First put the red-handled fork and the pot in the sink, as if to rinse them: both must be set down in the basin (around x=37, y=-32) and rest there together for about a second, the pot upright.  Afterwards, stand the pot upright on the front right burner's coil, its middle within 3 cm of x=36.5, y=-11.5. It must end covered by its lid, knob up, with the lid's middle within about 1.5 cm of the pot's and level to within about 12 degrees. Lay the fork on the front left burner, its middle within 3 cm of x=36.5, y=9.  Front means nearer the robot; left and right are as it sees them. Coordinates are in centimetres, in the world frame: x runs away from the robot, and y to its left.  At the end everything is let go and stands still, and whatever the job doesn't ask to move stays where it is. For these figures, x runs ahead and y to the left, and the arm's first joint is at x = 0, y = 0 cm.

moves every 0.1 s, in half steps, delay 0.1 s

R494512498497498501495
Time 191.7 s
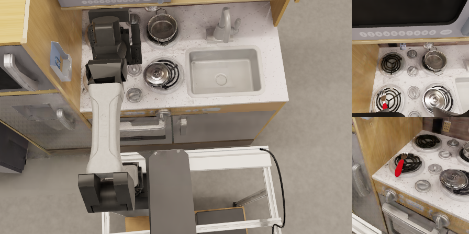C572 R460724370496568573600501504073

R488524497494496501495
R470556494487492498484
R456588490479488498489
R443628484468484498482
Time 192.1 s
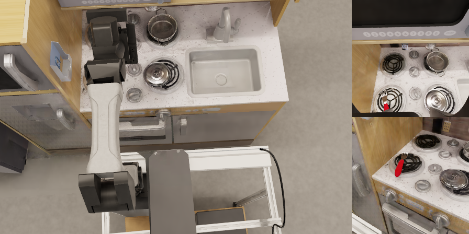C572 R458725370494568573600501507055

R442654483462484496492
R442656483462486496491
R443648484466486494500
R453626488473490494500
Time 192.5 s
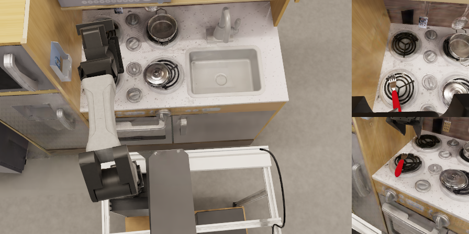C572 R448746367488580559598501518041

R461610491479492496500
R474584492483496496500
R483566493488498497500
R490546493492500497500
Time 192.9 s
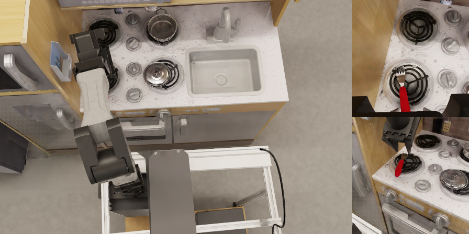C572 R441760366486586549597502524039

R497538491492500497500
R502532487492502497500
R504532486491502496500
R504530483491502496500
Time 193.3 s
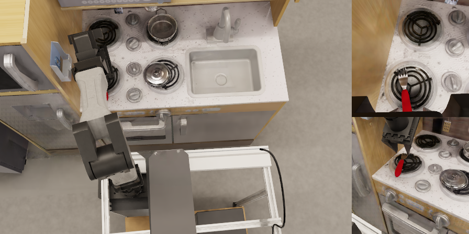C572 R440761367486586549597502525039

R504530483491502496500
R504530483491502496500
R504528483491502496500
R503518488494502498500
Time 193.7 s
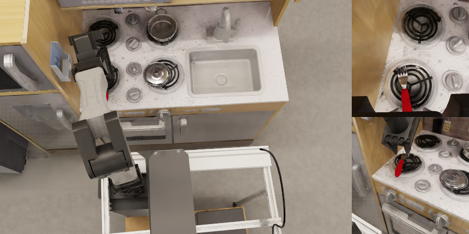C572 R440763366487587548597501525039

R502506494
hold
hold
hold
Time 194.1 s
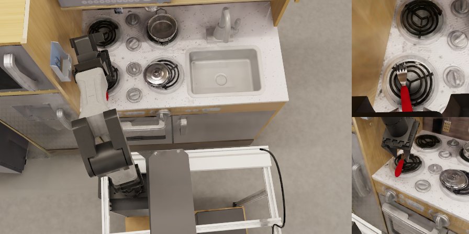C572 R440765364488588546597501524039

R494504498
R489508498
R483524501
R478538504
R483548511
R490548515
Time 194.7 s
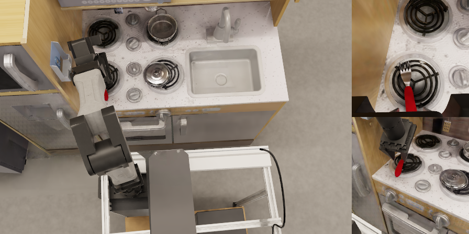C572 R438769363488589545597501525039

R495530518
R496516521
R496504517
R497502515
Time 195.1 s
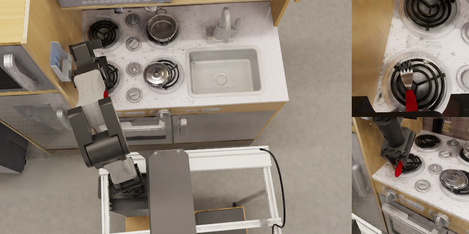C572 R437775364488589544597501524039

R499504509
R499504504
R501504503
R501504503
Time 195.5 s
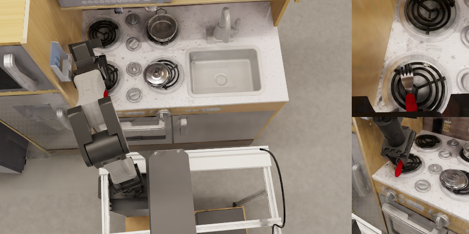C572 R437775365487588546597501524039

hold
R502502501498502499460
R502500501500502500460
R500498500499500502474
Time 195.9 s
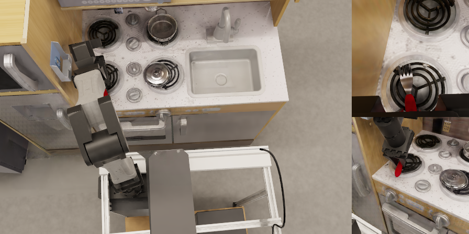C572 R437775366488588546597501524021

R500498500499500502484
R498498499499500502484
R498498499499500502484
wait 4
R497480508502500501490
R497460515506500502490
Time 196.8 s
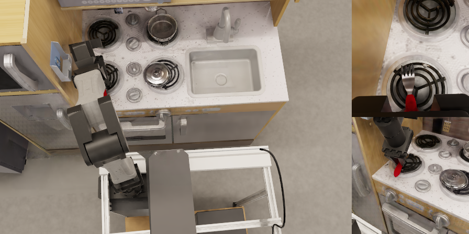C572 R437775366488588546597501523016

R516444513506502502490
R535432509508506503490
R580430496506512502490
R613436486503518499490
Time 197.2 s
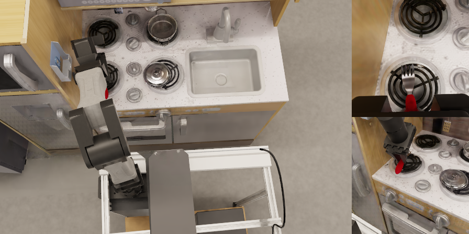C572 R440770366489588547598502520016

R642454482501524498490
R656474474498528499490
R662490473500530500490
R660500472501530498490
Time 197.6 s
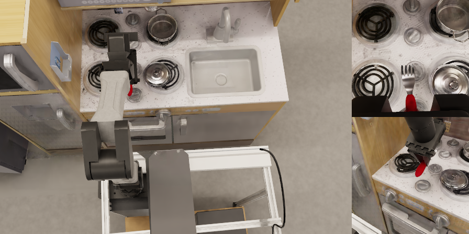C572 R464763366498587549600502500008

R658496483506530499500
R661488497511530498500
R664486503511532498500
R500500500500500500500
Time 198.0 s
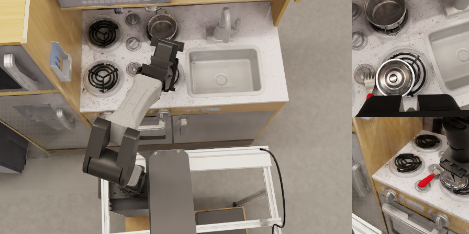C572 R492764362509587548597503475000

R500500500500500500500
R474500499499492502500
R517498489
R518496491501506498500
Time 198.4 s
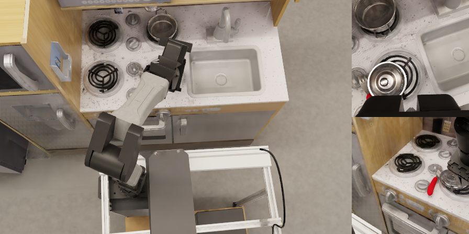C572 R494764363509587548596505473000

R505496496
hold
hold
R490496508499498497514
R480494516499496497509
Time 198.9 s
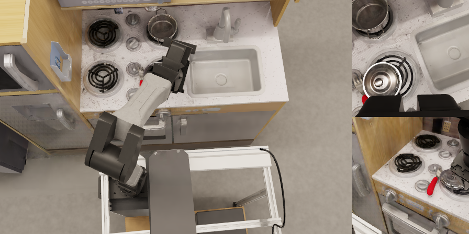C572 R495764362510587548596505472000

R463492531498494496525
R451488544496494495513
R453486553497496493523
R460488550499500494511
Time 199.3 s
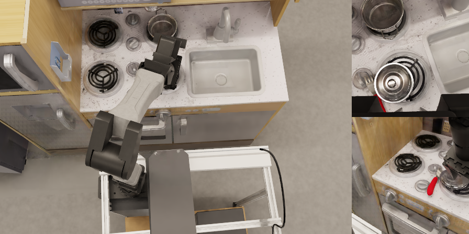C572 R488764366508588547597503477030

R477492531498504496509
R491496518498504496500
R501498510497504498500
R504498508
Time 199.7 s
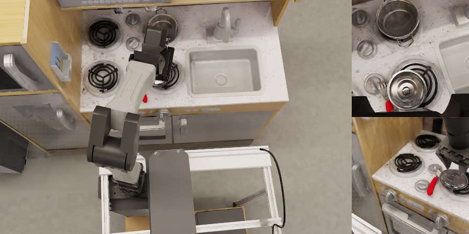C572 R483763371509588547598502479040

R504498508
R503498507
R503498507
R503496509
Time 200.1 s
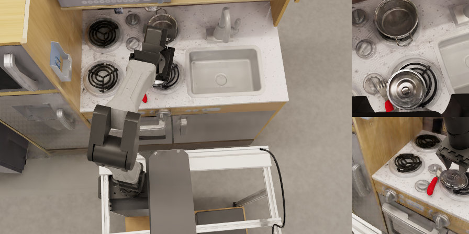C572 R484763371509588546598501478040

R502498508
R501498506
hold
hold
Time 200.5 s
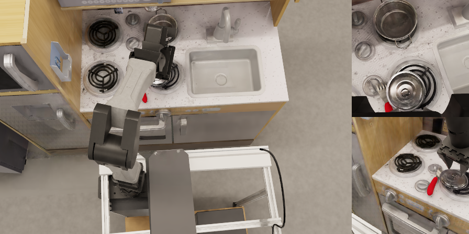C572 R484762372510588546597501477040

hold
R495506504
R492512509
R492528519
R494540527
R502542530506502499500
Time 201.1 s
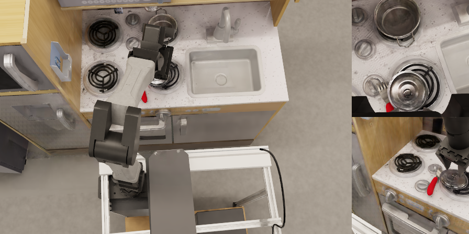C572 R483765372509589544598501478040

R504538529507502500500
R506526523508502498500
R504522515
R504518505
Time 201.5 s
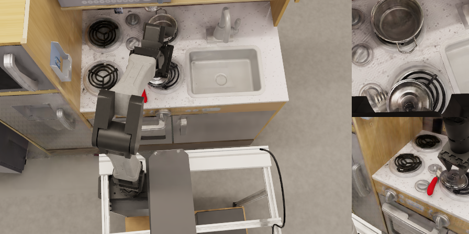C572 R483770377510589545597501477040

R502516501
R501514496
R499514494
R500514493
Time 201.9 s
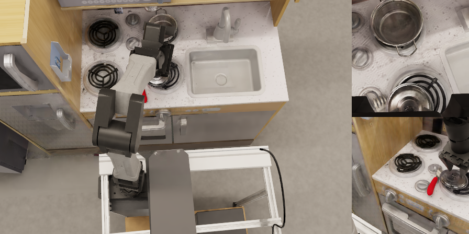C572 R483770378510588547597501477040

R500514493
R500512493
R499506497
hold
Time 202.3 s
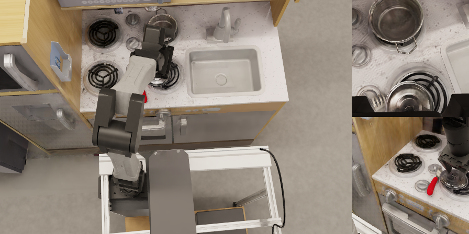C572 R483772377510588546597501477040

hold
R502500501500500500460
R501500498499500502460
R501500498499500502473
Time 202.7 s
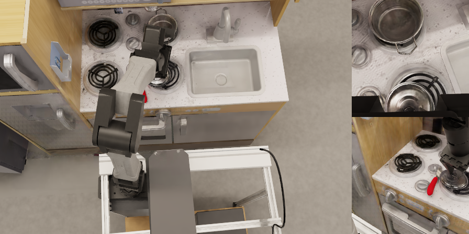C572 R483772377510588547597501477021

R499500497497500501485
R498500499497500501485
R499500497497500501486
hold
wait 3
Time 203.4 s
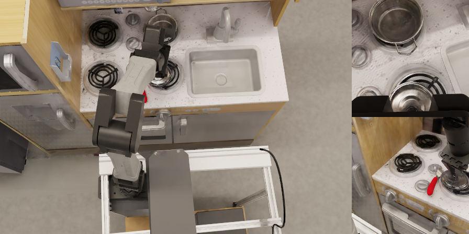C572 R483772377510588547597501477014

hold
hold
hold
R499482504503500499490
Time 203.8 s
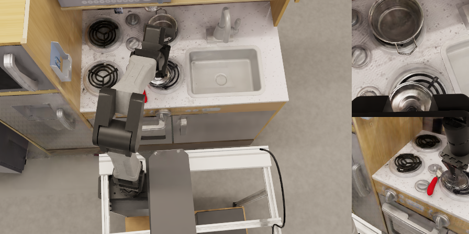C572 R483772377510588546597501477014

R501462513508500498490
R485452512508496498490
R470440513511492498490
R431442507511486498490
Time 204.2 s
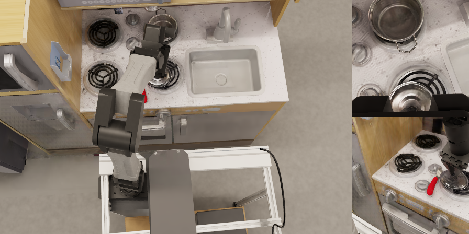C572 R482771376510589544597501478014

R400444498511480498490
R374456502511476498490
R361470503510472499490
R368486511508474498490
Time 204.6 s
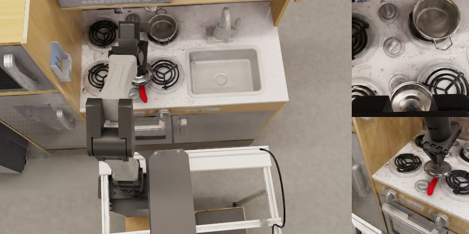C572 R465766375504589546600500492014

R377494519510476499490
R406508522509484501490
R428520522507490500490
R458520520509496501490
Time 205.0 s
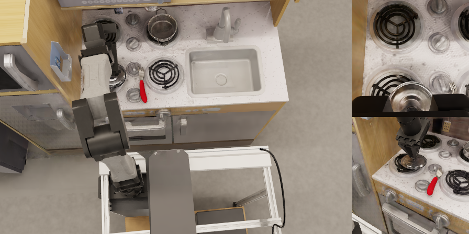C572 R445768373497590543600500508014

R477514523512500501490
R489504527515502503490
R494502523513502502490
R495502518512502501490
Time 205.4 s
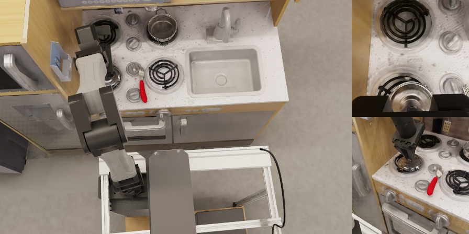C572 R441771374497590543600499510014

R496502514511502502490
R494502513509502501490
R495502511509502501490
R496502509509500501490
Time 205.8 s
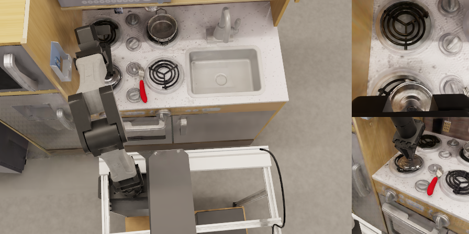C572 R441772375497589545600499509014

R497502508506500502490
hold
hold
hold
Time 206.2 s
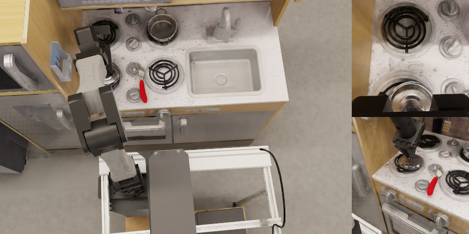C572 R441772376496588547600500509014

hold
hold
R501500496
R501500496498500499525
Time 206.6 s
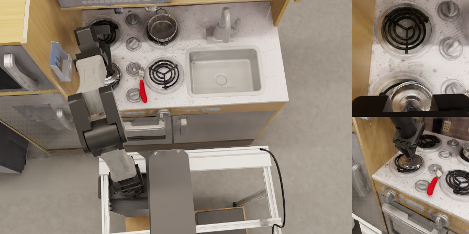C572 R441772376496588548600500509014

R501500496498500499525
R501500496498500499523
R500496500
R499494504
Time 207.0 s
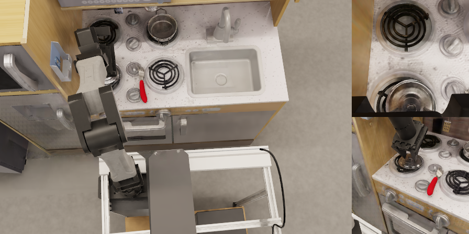C572 R441773375497588547600499509040

R499494504
R499492504
R497474512506500502500
R493456522511500502500
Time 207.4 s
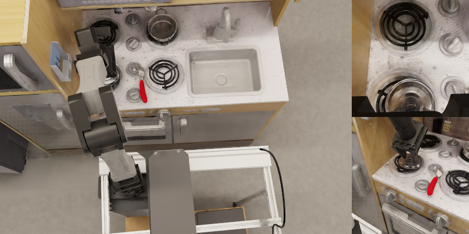C572 R441773375497589546600499509039

R501442517511498505500
R508432510511498505500
R539442485506494506495
R565460467497490508495
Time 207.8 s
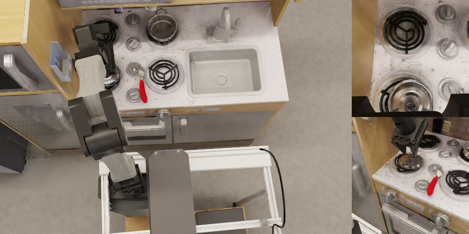C572 R441767375496587549600499509037

R601482452495486511495
R618506439489480512500
R607522437488474514500
R588522448490470515500
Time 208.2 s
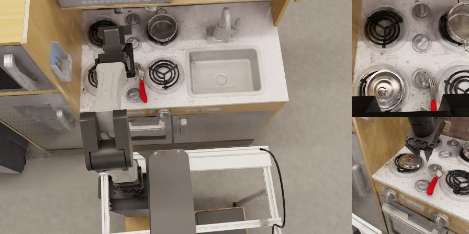C572 R460764370493588548600504508030

R554518462496470514500
R533512472498472513500
R512508482501478510500
R502506487501482510500
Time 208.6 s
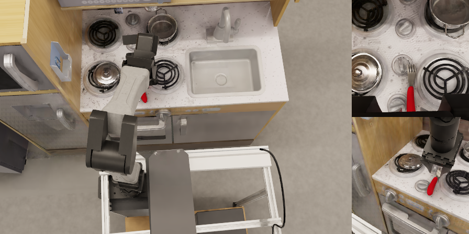C572 R472766364485589543598509515030

R495506489500488507500
R496506492500492507500
R494506494499494504500
R494506494499496504500
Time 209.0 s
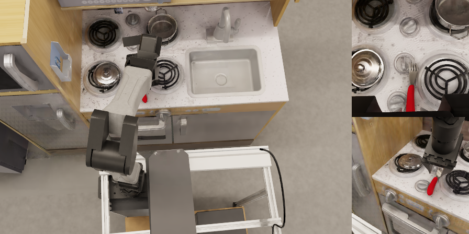C572 R472766364482588543597510520030

R497506493
R497506493
R498506496
R499502497
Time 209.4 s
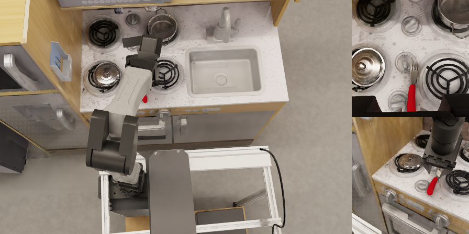C572 R472766363480588542597511522030

R498502499
hold
hold
hold
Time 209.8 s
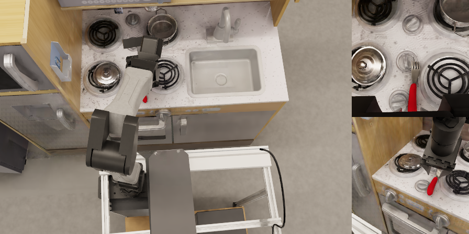C572 R471767362479588542597513522030

hold
R501506506
R500512507
R499528512500502500500
R498544518500504500500
R498552521
R496548524501506498500
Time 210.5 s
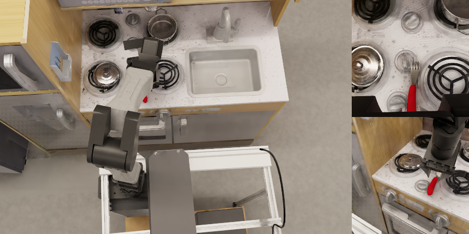C572 R471771363479589541597513522030

R499534526504506498500
R499524526507504497500
R500516522505504496500
R501514517503504495500
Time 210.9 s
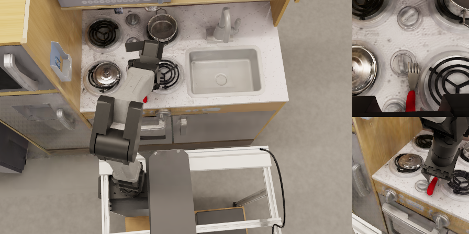C572 R471776364479589541597514520030

R500510514
R501508510
R501508506
R501508506
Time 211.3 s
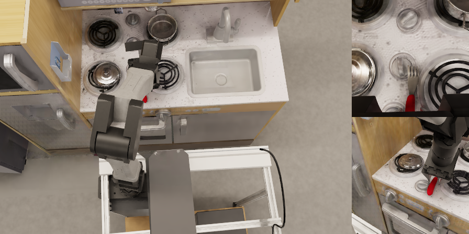C572 R471777366479588543597513520030

R502508504
R501506506
R501506503
R502504504
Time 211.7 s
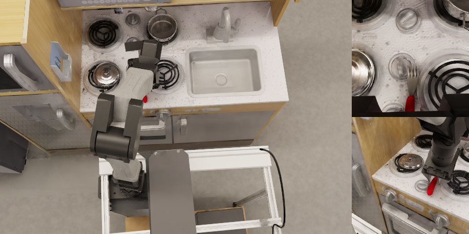C572 R471777366480588543597512520030

R503504502
R503502502
hold
hold
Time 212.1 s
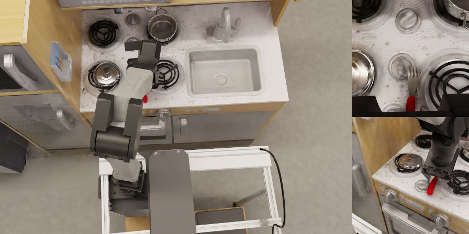C572 R471778366480588542597513519030

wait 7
R502502501500500500489
R502502501500500500489
R500502500500498500488
R498496499502498501493
R498496499502498501483
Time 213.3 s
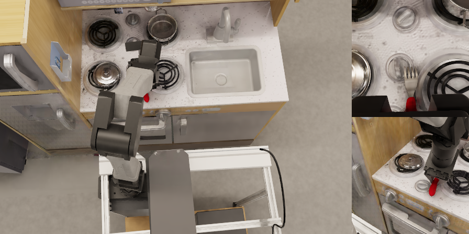C572 R471779366481589542598512518016

R498496499502498501484
R498496499502498501486
R498496499502498501486
R498496499502498501486
R497496498
R497496498
R497496498
R497496498
R497496498
R497496498
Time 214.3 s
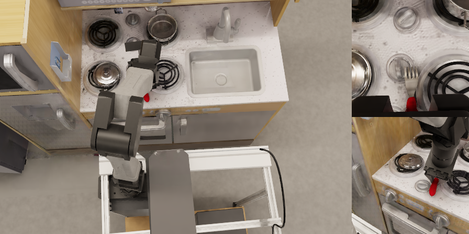C572 R471779366481589542597512519014

R497496498
R497496498
R497498498
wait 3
R502480508503500499490
R505462518507500500490
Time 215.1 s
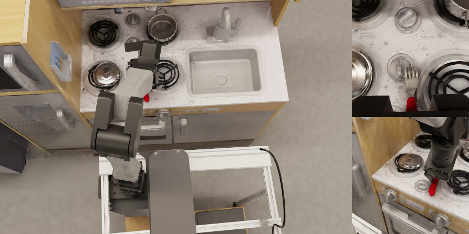C572 R471779366481588543597512520014

R520446513507502497490
R534432513507506497490
R572428504503512495490
R597430495499518494490
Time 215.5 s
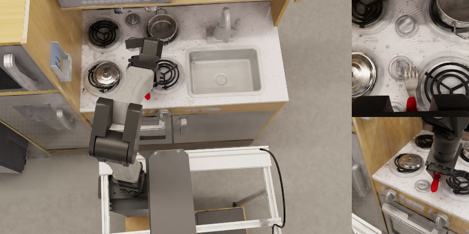C572 R473772367482587545598511518014

R623446485494530494490
R634462479493538493490
R640476478493554493490
R646486482494564491490
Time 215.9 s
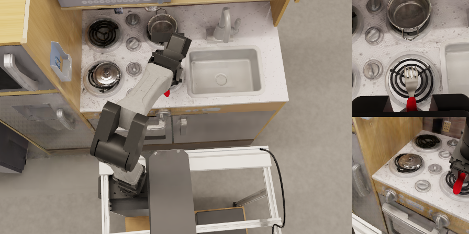C572 R492763366492587548600509500014

R651496490495572489490
R653502494494578491490
R659506500494572491490
R668508508494564491490
